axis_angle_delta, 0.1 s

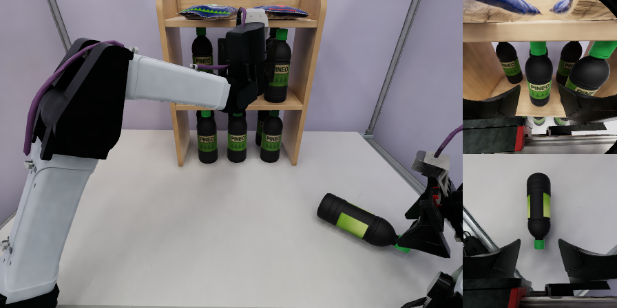R 185 -354 81, 50 59 -63, 77 -64 0, 87. L 520 -22 321, 99 8 14, 8 -100 0, 87. Camera -137 7 459, 84 0 -54, 0 -100 1

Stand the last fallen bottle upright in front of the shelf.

right position: 0.0 0.0 0.0; gripper: 8.7
left position: -2.7 0.8 -2.5; rotation: 0.48 0.54 0.70 7.0; gripper: 8.7
